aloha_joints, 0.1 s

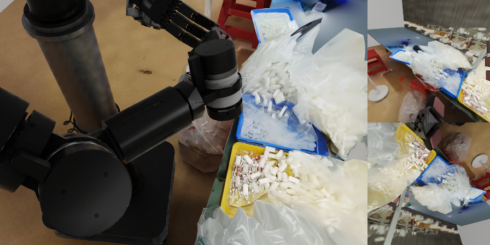R joints 141 -85 -147 -58 -71 -60 55, 480 -39 486, -29 20 -93, 56 83 1, 117, tips -37 84 167, 69 211 227, 66 238 202, 65 258 170. L joints 115 101 82 74 -104 -52 8, 319 238 474, 13 -37 -92, -99 4 -16, 117, tips -34 -91 164, 54 -218 212, 49 -244 186, 48 -262 153. Torso joints 401. Base. Camera 426 -644 1154, -5 57 -82, 100 9 0
[1.999, 1.766, 1.425, 1.285, -1.811, -0.915, 0.138, 0.96, -0.034, -0.091, 0.164, 0.054, -0.218, 0.212, 0.049, -0.244, 0.186, 0.048, -0.262, 0.153, 2.455, -1.485, -2.560, -1.015, -1.231, -1.043, 0.954, 1.00, -0.037, 0.084, 0.167, 0.069, 0.211, 0.227, 0.066, 0.238, 0.202, 0.065, 0.258, 0.170, 0.401, 0.000, 0.000, 0.000]

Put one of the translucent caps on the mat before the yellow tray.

[1.999, 1.766, 1.425, 1.285, -1.811, -0.915, 0.138, 0.96, -0.034, -0.091, 0.164, 0.054, -0.218, 0.212, 0.048, -0.244, 0.186, 0.048, -0.262, 0.154, 2.455, -1.485, -2.560, -1.015, -1.231, -1.043, 0.955, 1.00, -0.037, 0.084, 0.167, 0.069, 0.211, 0.227, 0.066, 0.238, 0.202, 0.065, 0.258, 0.170, 0.401, 0.010, -0.001, 0.002]
